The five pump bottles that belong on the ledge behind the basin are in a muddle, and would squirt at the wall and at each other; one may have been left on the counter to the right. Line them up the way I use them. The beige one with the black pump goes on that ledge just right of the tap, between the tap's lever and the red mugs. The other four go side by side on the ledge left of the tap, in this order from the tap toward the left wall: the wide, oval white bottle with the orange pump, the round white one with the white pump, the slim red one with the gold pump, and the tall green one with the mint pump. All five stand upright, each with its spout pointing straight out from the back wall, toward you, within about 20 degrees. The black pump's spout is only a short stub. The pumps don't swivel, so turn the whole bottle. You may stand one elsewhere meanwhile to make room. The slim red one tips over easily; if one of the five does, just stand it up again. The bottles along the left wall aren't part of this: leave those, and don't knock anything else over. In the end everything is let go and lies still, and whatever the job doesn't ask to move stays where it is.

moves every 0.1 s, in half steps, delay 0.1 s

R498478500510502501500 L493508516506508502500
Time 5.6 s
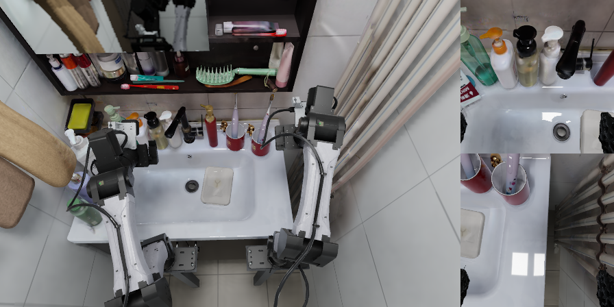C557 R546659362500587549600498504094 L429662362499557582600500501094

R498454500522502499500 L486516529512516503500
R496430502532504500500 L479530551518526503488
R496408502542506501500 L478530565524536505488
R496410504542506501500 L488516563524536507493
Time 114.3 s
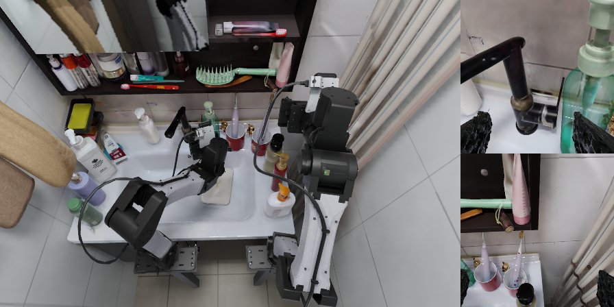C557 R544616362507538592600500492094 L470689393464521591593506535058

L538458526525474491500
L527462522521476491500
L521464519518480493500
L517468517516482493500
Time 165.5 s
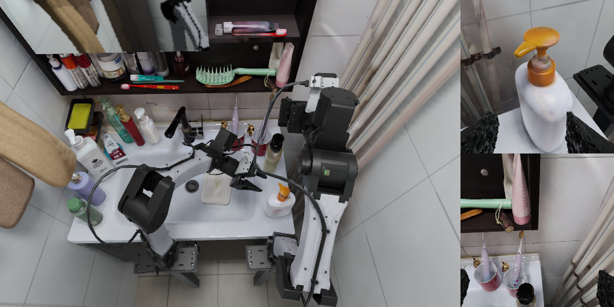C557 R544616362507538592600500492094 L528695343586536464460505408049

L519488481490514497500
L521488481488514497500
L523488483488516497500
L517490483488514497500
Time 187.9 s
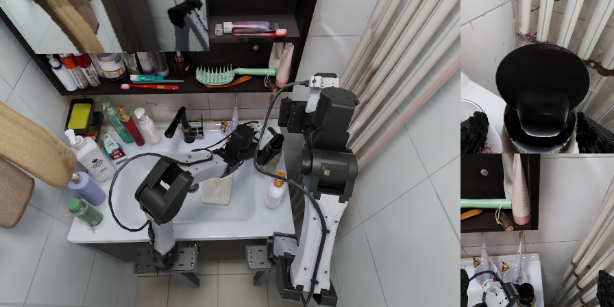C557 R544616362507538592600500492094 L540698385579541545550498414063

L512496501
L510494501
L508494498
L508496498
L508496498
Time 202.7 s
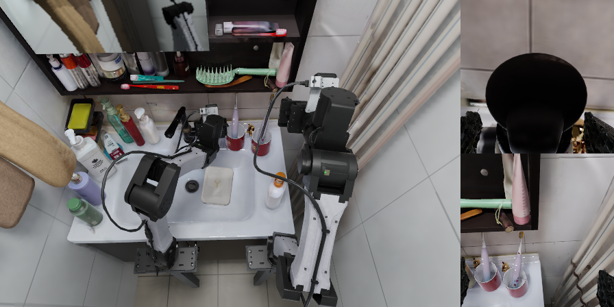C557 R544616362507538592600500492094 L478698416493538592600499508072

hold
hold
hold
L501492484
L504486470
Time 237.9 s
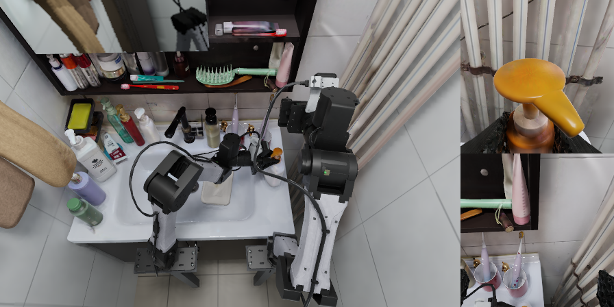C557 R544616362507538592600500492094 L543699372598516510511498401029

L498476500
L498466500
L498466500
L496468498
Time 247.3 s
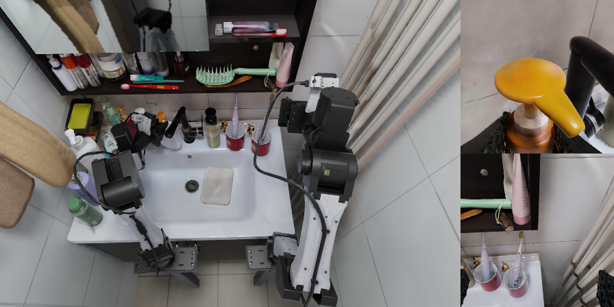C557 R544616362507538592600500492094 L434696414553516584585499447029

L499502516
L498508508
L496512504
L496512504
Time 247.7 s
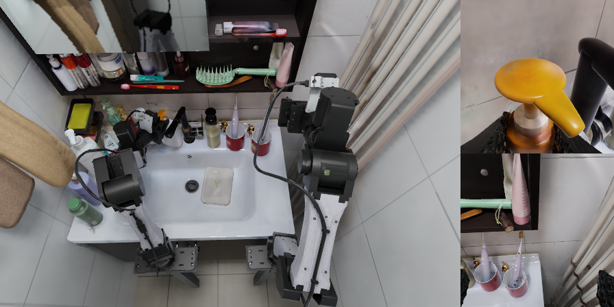C557 R544616362507538592600500492094 L435697416551516584585499448029

L496510502
L496508502
L498506500
L498508498
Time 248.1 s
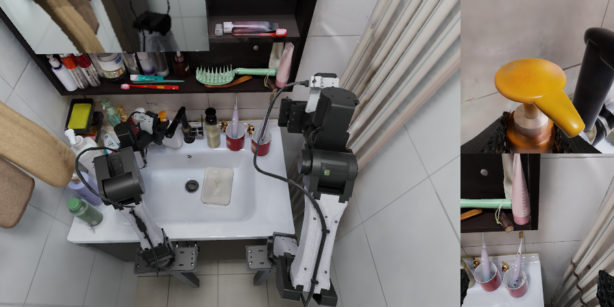C557 R544616362507538592600500492094 L434699417551517584586498448029

L498508498
L498508498
L498508496
L500506496
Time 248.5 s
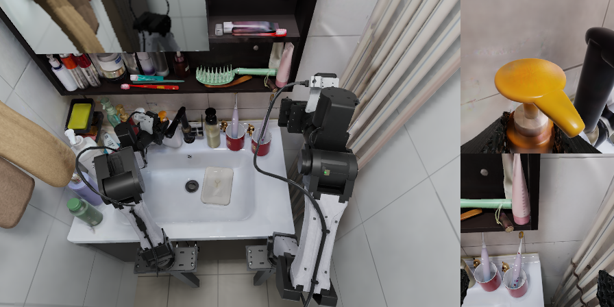C557 R544616362507538592600500492094 L434699417551516585586499448029

L500508496
L498508496
L500506496
L500508494
L500508494
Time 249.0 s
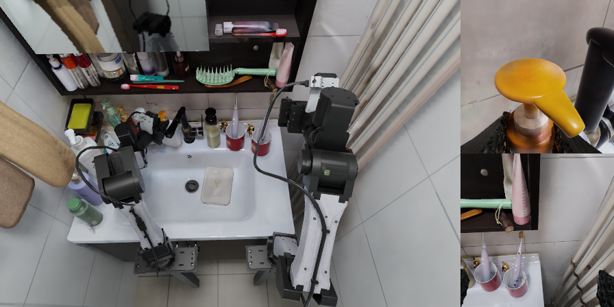C557 R544616362507538592600500492094 L434699417551515585586500449029

L500506494
L500506496
L500506498
L500506498
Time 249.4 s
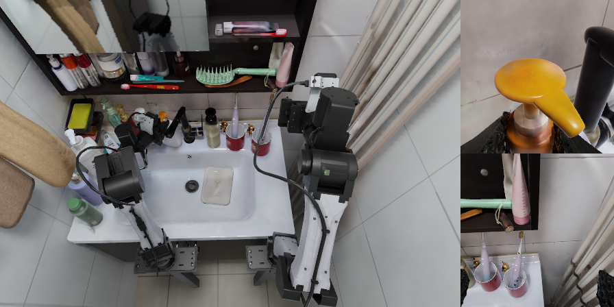C557 R544616362507538592600500492094 L434699417551515585586501449029

L500506498498500498518
L500506498498500498518
L500508498496500498513
L500516496492500498500
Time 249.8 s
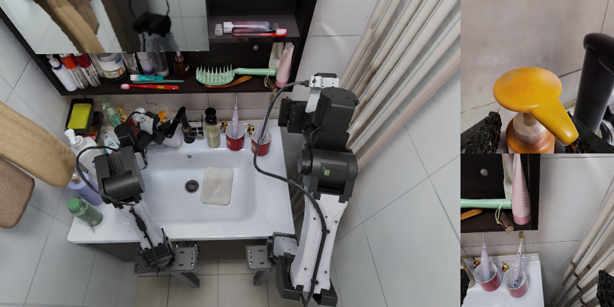C557 R544616362507538592600500492094 L434698417550513585586503449046

L500518496490500497500
L500518496490500495500
L500518496490500497500
L500516496492500498500
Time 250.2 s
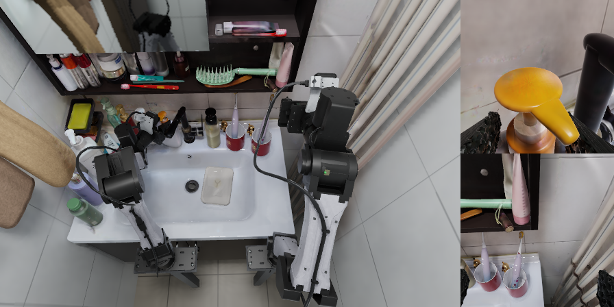C557 R544616362507538592600500492094 L434698417550513585586503449046

L500514496494500498500
L500508498
hold
hold
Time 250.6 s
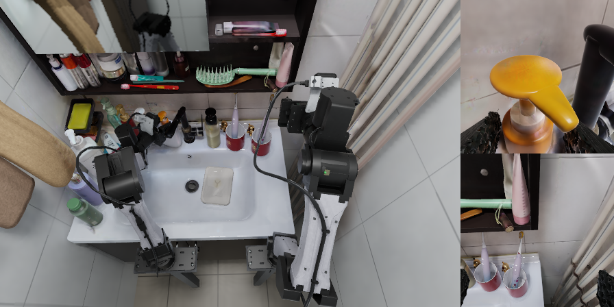C557 R544616362507538592600500492094 L434700417551515585586500449046

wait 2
L493498488
L485496477
L482494463
L477492453
L477486453498502502500
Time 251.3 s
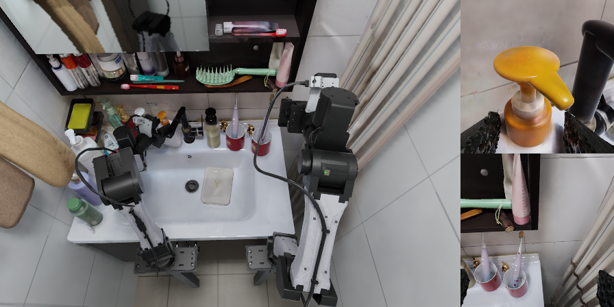C557 R544616362507538592600500492094 L432701413550515585586499449046

L479476455500500502500
L479454453502496506500
L479438447502490508500
L474420438499482512500
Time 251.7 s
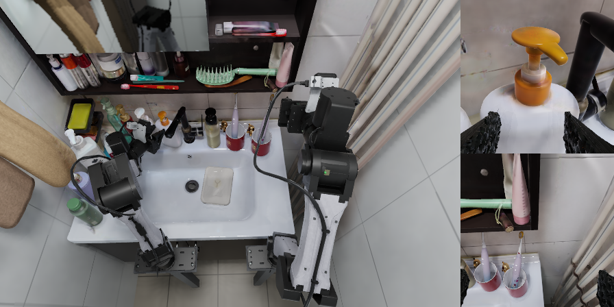C557 R544616362507538592600500492094 L428698406547518586588495453046

L468414430495474512500
L467414420489466513500
L467420412483460511500
L474426404477456509500
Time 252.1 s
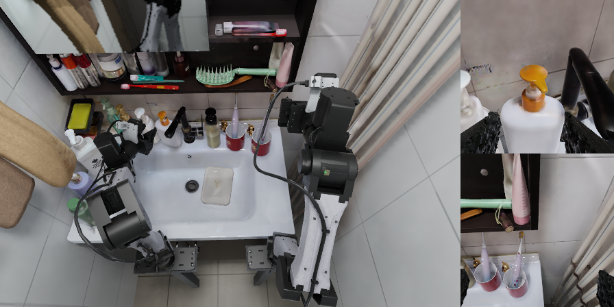C557 R544616362507538592600500492094 L425683396537520591593499463046

L476434400472452504500
L478438403470450502500
L475432408470448500500
L475432418472450500500
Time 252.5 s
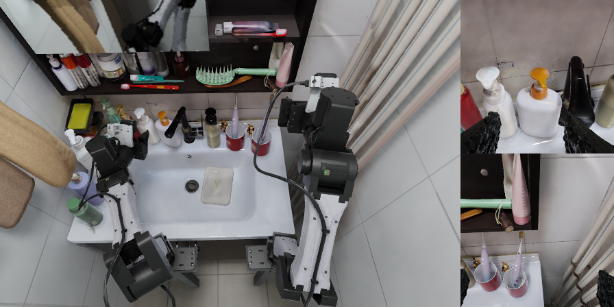C557 R544616362507538592600500492094 L423670381516529594598500483046

L478440427474454498500
L484458439478462497500
L487466449482468497500
L490474463488478499500
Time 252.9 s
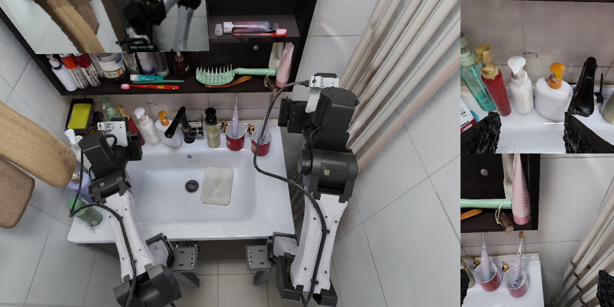C557 R544616362507538592600500492094 L421661371498540592600499503046

L493474478496486502500
L495474486502492504500
L498470492506496504500
L500464494508496506500
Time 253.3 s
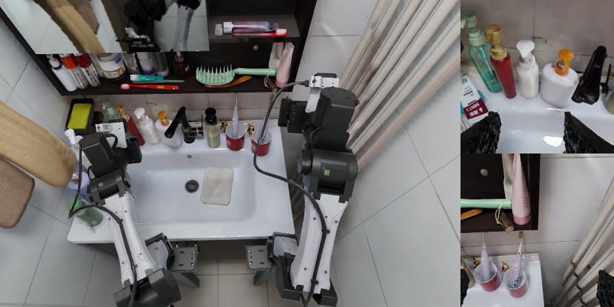C557 R544616362507538592600500492094 L420662367493546588600497509046

L498460496510498507500
L500462496510498507500
L500472498508498504500
L498488500
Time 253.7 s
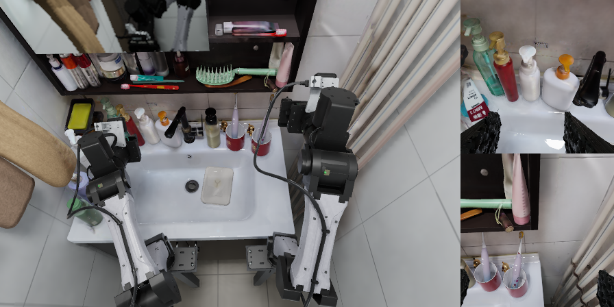C557 R544616362507538592600500492094 L420658367491544590599499510046

L500496502
hold
hold
hold
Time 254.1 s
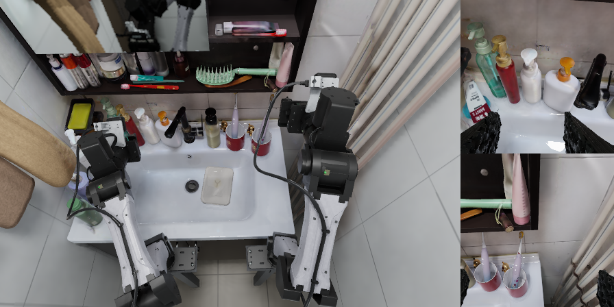C557 R544616362507538592600500492094 L420658366491543590599499511046

hold
hold
hold
hold
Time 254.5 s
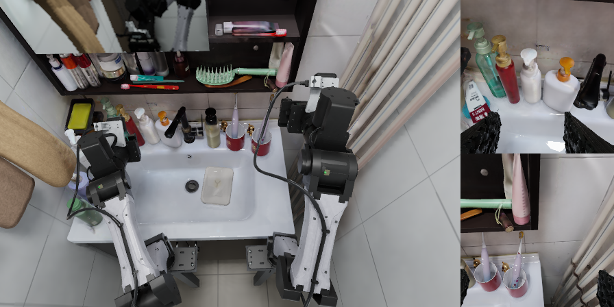C557 R544616362507538592600500492094 L420658367491543590599499511046

hold
hold
hold
hold
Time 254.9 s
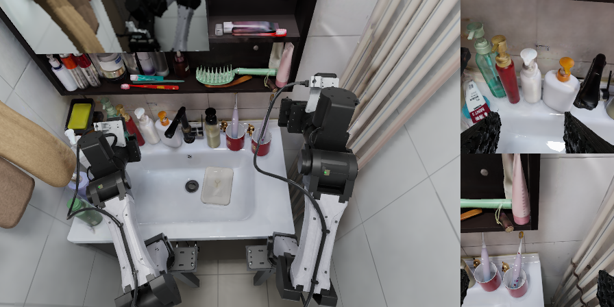C557 R544616362507538592600500492094 L420658367491543590599499511046

hold
hold
hold
hold
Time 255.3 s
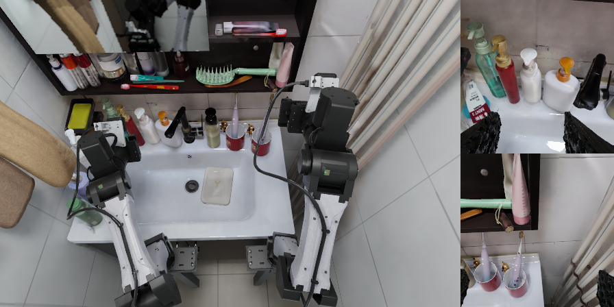C557 R544616362507538592600500492094 L420658367491543590599499511046

done
